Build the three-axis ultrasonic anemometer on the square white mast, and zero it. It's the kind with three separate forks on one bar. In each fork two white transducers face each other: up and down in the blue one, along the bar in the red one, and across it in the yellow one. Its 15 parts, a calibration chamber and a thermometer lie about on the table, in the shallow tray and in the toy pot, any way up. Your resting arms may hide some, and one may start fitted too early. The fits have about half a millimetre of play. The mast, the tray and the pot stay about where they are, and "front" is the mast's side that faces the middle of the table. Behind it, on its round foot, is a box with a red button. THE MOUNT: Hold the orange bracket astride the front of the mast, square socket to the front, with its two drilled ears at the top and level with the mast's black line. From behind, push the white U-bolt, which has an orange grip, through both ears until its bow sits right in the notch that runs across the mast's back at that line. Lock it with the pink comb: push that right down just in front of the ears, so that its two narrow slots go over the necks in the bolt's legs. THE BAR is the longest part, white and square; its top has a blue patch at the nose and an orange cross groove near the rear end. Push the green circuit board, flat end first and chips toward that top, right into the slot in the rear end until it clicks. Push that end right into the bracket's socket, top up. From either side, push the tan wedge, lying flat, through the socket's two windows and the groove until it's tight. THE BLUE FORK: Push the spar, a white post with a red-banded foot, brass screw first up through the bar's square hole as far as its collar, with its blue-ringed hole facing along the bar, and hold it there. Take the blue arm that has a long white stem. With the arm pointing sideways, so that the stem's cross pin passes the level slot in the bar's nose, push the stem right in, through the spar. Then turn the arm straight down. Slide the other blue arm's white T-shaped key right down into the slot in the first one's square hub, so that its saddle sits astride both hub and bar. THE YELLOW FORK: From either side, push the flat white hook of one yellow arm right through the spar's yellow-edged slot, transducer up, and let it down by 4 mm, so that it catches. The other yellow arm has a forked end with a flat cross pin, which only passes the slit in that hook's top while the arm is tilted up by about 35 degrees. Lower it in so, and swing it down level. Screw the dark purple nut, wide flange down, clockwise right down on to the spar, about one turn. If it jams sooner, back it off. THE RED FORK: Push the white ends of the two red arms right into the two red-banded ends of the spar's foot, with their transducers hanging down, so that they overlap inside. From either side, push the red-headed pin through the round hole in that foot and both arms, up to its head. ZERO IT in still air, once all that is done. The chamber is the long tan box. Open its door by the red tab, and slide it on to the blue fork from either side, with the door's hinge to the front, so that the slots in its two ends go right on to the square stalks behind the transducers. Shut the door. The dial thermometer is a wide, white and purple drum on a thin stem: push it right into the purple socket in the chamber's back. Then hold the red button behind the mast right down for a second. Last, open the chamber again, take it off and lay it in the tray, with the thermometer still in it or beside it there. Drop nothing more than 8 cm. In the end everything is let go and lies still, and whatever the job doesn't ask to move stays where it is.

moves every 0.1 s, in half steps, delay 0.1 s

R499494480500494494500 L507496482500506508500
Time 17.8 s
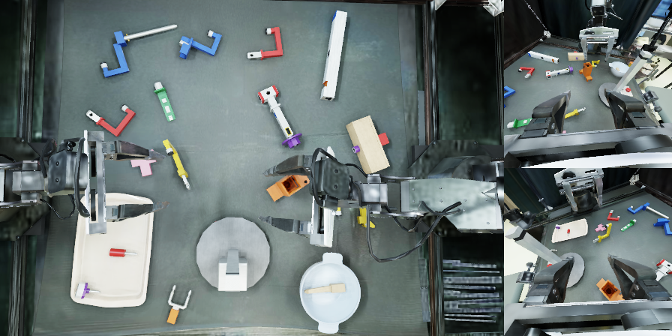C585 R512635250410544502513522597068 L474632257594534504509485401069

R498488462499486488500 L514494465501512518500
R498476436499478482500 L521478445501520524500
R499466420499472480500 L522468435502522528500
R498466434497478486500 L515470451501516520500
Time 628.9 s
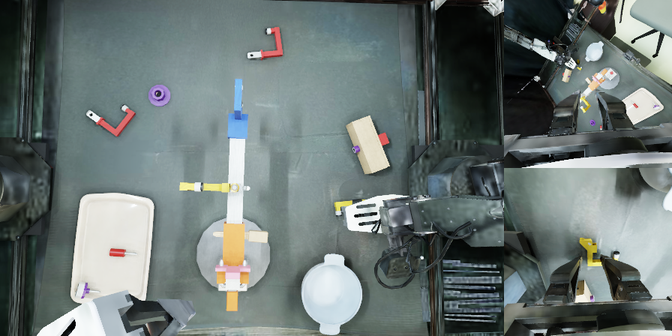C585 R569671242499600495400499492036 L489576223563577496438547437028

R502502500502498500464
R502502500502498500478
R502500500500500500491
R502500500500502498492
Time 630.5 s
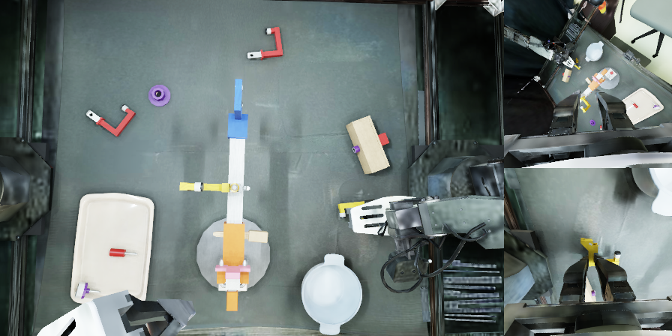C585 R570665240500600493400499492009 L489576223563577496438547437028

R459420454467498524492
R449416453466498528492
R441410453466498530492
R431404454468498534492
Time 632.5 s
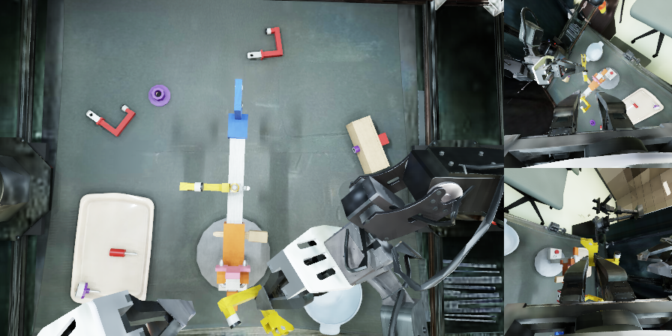C585 R508594220442551436433426501009 L489576223563577496438547437028

R486468505496502508492
R494476506498502506492
R494478504498502506492
R496480504
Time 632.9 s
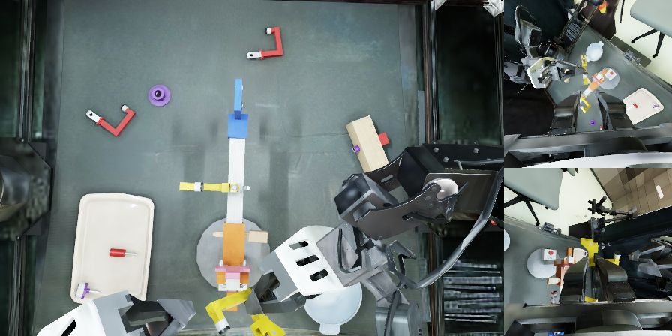C585 R505591220441549436435424503009 L489576223563577496438547437028

R496480504
R496480504
R498480504
R496482504
R496480506
R498480504
R496480504
R496482504
R498480504
R498480504
R496482506
R496482504
R496480506
R498480504
R496480504
R498484504
R498484504
R498484504
R498484502
R498482502
R498486504
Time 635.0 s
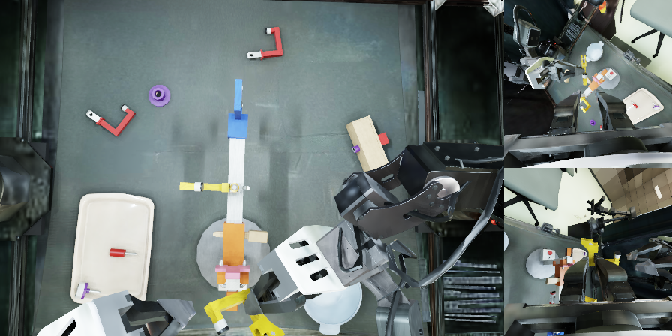C585 R505590220440548436435424503009 L489576223563577496438547437028

R500486504
R500490502
R500490502
R500490502
R500490502
R500490500
R500490502
R500490502
R500490500
R500494502
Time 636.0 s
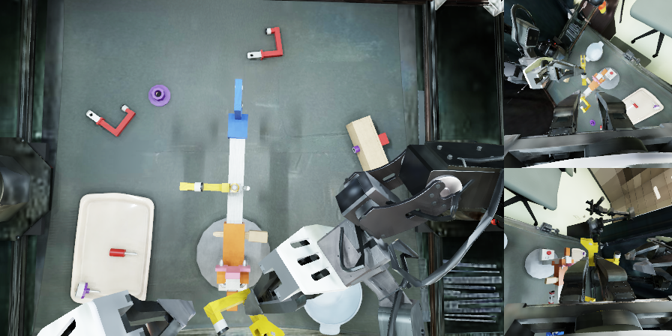C585 R505590220440547436436423503009 L489576223563577496438547437028

hold
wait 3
L508508502
L518514501502498500500
L526518500
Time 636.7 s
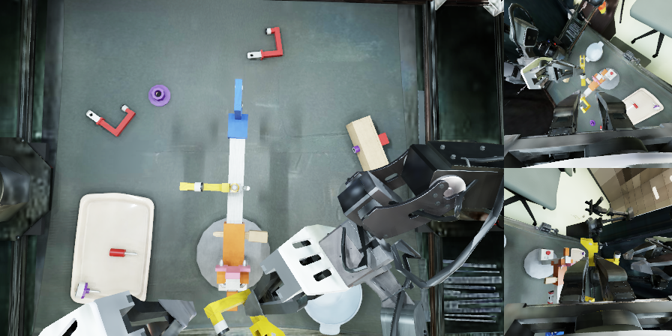C585 R505589220439547436437423503009 L490577223563577496438547437028

L528520504
L528520506504496500500
L524516507
L518512505
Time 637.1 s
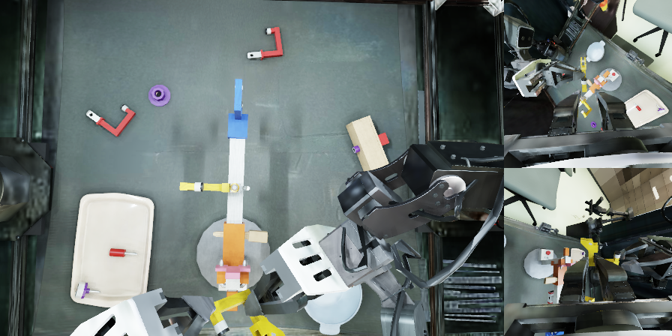C585 R505589220439547436437423503009 L494580223563578497438548438028

L514506505
L514508505
L512508505
L510510505
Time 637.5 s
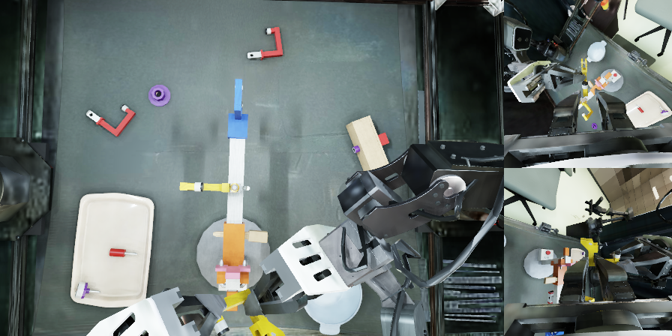C585 R505589220439547436437423503009 L496582223563578498438548438028

L510514505
L510516505
L504512504
L502508506
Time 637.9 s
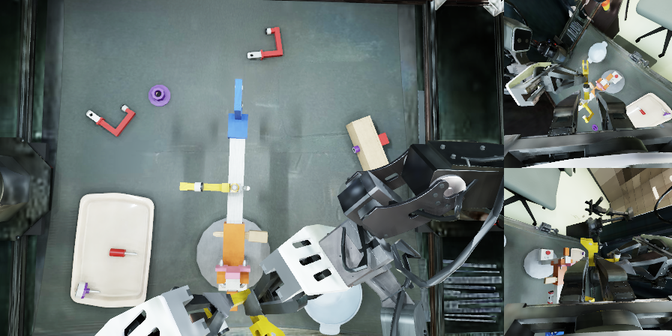C585 R505589220439547436437423503009 L498583223564577498439549438028

L500506506
L500508506
L502504504
L500504502
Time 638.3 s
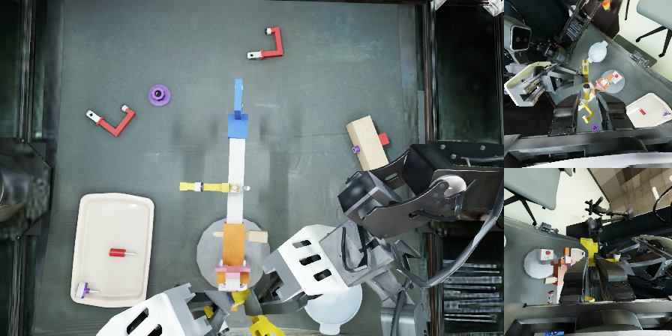C585 R505589220439547436437423503009 L498583223563577498439549438028

L500504502
L500504502
hold
L500504502
L500502502
L500504504
L500504504
L500504504
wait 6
L500496502502498498500
L500496502
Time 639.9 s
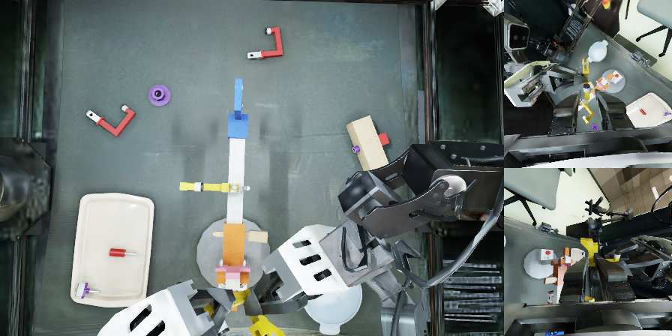C585 R505589220439547436437423503009 L498584224563577499439549437028

L498496502
L498496498
L498496498
L498498496
L498498496
L498496498
L498496496
L498496498
L498498498
L498498496
L498496498
L498498496
L498496496
L498496496
L498496498
L498498496
L498496496
L498498496
L498496498
hold
L498496496
L498496498
hold
L500498498500500500472
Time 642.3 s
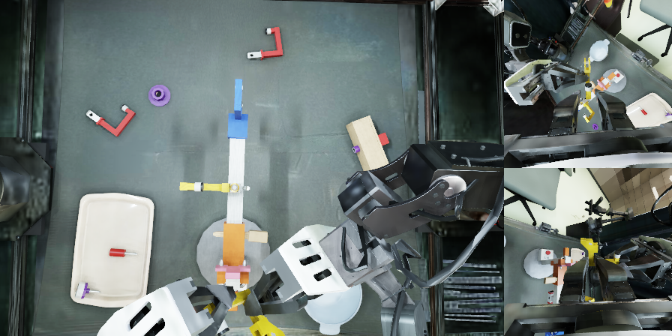C585 R505589220439547436437423503009 L498584224564577500440549437028

L498500498500500500472
L498498498500500500486
L500496498502500498492
L500496500500500498492
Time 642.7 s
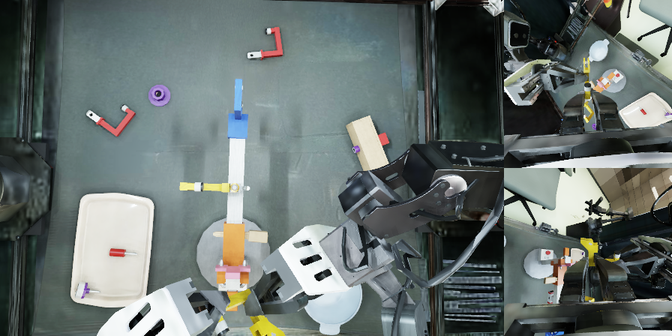C585 R505589220439547436437423503009 L498584224563577500440549437009

L500496500500500500492
L500496498
L500496498
L500496498
L500496498
hold
hold
L500496496
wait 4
R500500500
R498498502
R496498502500502500514
R496500502500502500514
